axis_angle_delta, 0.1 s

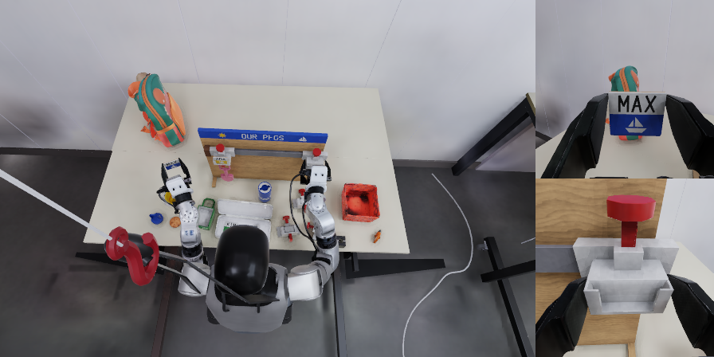R 400 -193 210, 99 -2 -11, -2 -100 2, 64. L 346 271 258, 88 41 23, 42 -91 0, 47. Camera -107 -45 1069, 46 1 -89, 4 -100 1

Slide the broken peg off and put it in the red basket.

right position: 0.0 -0.4 0.2; rotation: 0.25 0.02 0.97 1.6; gripper: 2.3
left position: 0.0 0.0 0.0; gripper: 0.2
